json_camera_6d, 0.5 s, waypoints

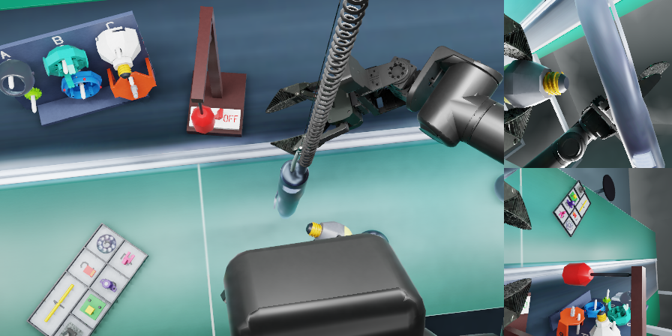R 33 -72 1036, -86 27 43, -13 -94 33, 61. L 154 123 1044, 51 -86 4, 20 7 -98, 54. Camera 1217, 0 -29 -96
{"right": {"position": [0.033, -0.072, 1.036], "rotation": [-0.487, -0.229, -0.843, -0.128, -0.936, 0.328], "gripper": 0.061}, "left": {"position": [0.154, 0.123, 1.044], "rotation": [-0.838, -0.506, -0.205, 0.197, 0.071, -0.978], "gripper": 0.054}}

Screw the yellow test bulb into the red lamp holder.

{"right": {"position": [-0.024, -0.096, 1.045], "rotation": [-0.389, -0.180, -0.904, -0.268, -0.916, 0.298], "gripper": 0.060}, "left": {"position": [0.144, 0.126, 1.044], "rotation": [-0.707, -0.467, -0.531, 0.471, 0.250, -0.846], "gripper": 0.041}}
